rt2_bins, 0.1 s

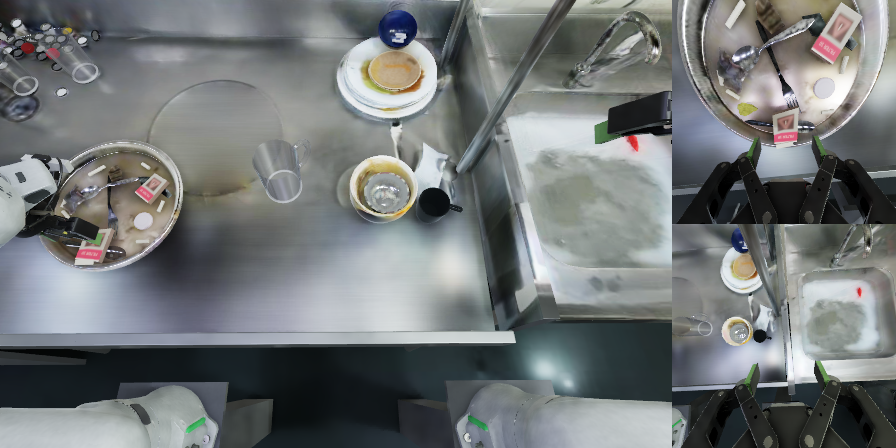R 343 -362 379, 47 1 -89, -2 -100 -2, 88. L 352 533 55, 11 0 -99, -11 -99 -1, 82. Camera 74 3 699, 43 -1 -90, -1 -100 0

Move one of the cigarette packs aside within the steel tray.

0 128 128 128 128 128 128 0 128 128 126 128 128 128 16
